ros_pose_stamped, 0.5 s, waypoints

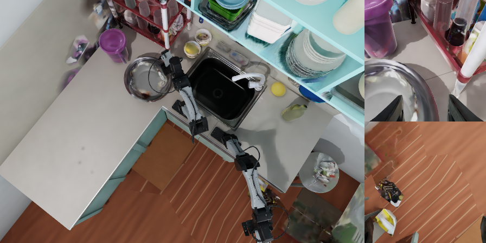R -343 -542 194, -32 -36 -88, -75 67 0, 98. L 127 416 248, 28 83 -49, 95 -32 0, 41. Camera -307 -30 1656, 14 10 -98, 58 -81 0
right_pose: {position: {x: -0.3434, y: -0.5415, z: 0.1938}, orientation: {x: 0.395, y: -0.884, z: 0.104, w: 0.226}}
right_gripper: {position: 0.0982}
left_pose: {position: {x: 0.1271, y: 0.4159, z: 0.2485}, orientation: {x: -0.701, y: -0.504, z: -0.409, w: 0.296}}
left_gripper: {position: 0.0410}

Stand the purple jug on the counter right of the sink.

right_pose: {position: {x: -0.3435, y: -0.5417, z: 0.1939}, orientation: {x: 0.395, y: -0.884, z: 0.104, w: 0.226}}
left_pose: {position: {x: 0.0607, y: 0.5630, z: 0.1668}, orientation: {x: -0.473, y: -0.714, z: -0.276, w: 0.436}}
left_gripper: {position: 0.0398}
